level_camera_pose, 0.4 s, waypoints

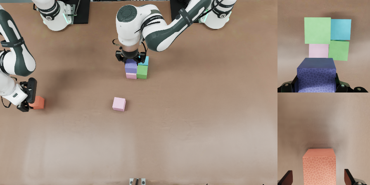R -594 961 293, -1 100 1, 7 1 -100, 88. L -48 850 458, 0 100 1, 100 0 -8, 59. Camera 1034, -1 94 33, 100 1 0
R351740323499600501507501400088 L488713365500600501600500492059

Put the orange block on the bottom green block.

R351749323499600500508500400089 L486728367500600501599500490019
